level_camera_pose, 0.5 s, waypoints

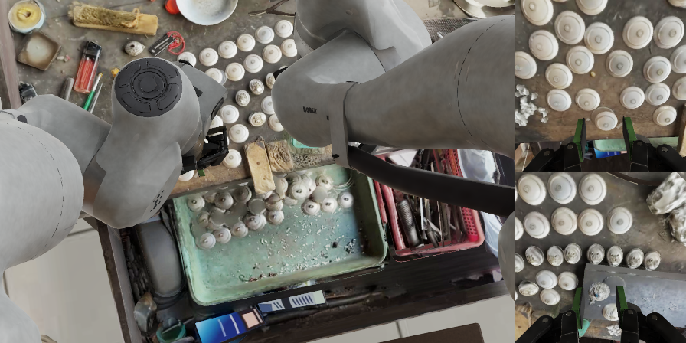R 89 1070 399, 0 100 0, 92 0 39, 40. L -108 1086 276, 0 100 0, 98 0 21, 46. Camera 1101, 0 97 24, 100 0 0
R522768350500600500592500539040 L473772319500600500598500521046

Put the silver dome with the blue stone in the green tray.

L473773319500600500598500521046
